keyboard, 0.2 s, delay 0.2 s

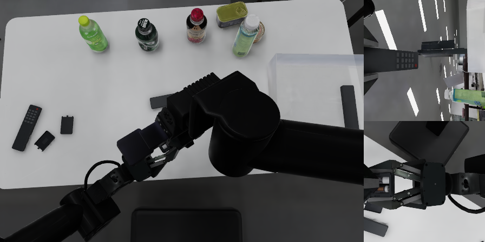R -32 607 82, -21 97 -14, -57 0 82, 0. L -38 643 82, 78 -29 55, -57 -1 82, 38. Camera 853, -2 98 20, 100 2 0

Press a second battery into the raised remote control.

R> a2 f2 s1 L> x16
